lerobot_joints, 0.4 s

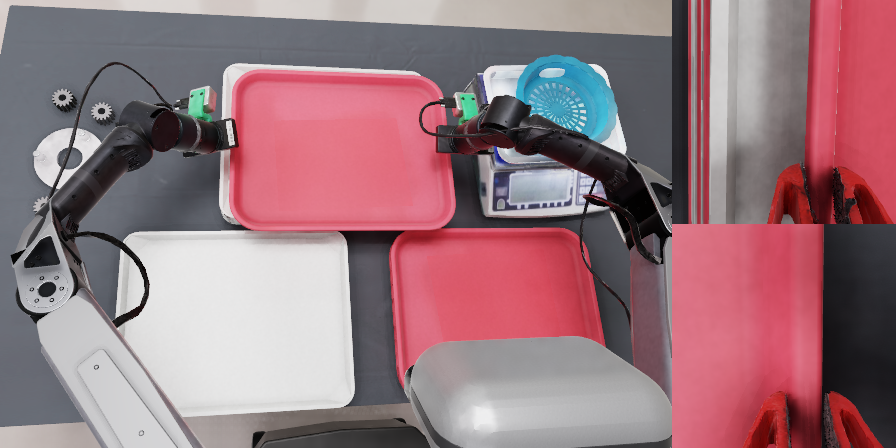R joints 32 157 -99 -22 -77 63, 582 -167 128, 27 -1 -96, -3 -100 0, 10. L joints -30 141 -110 -11 51 -27, 597 271 125, 28 -44 -85, -2 -89 46, 9. Camera 183 206 1010, 27 -14 -95, -7 -99 13
{"right_j1.pos": 31.8, "right_j2.pos": 156.6, "right_j3.pos": -99.2, "right_j4.pos": -22.4, "right_j5.pos": -77.2, "right_j6.pos": 63.1, "right_grip.pos": 11, "left_j1.pos": -29.5, "left_j2.pos": 140.9, "left_j3.pos": -109.7, "left_j4.pos": -10.6, "left_j5.pos": 50.6, "left_j6.pos": -27.2, "left_grip.pos": 9}

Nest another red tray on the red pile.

{"right_j1.pos": 32.1, "right_j2.pos": 152.5, "right_j3.pos": -92.0, "right_j4.pos": -23.3, "right_j5.pos": -78.4, "right_j6.pos": 66.4, "right_grip.pos": 0, "left_j1.pos": -29.6, "left_j2.pos": 137.5, "left_j3.pos": -100.7, "left_j4.pos": -6.0, "left_j5.pos": 48.8, "left_j6.pos": -34.2, "left_grip.pos": 0}
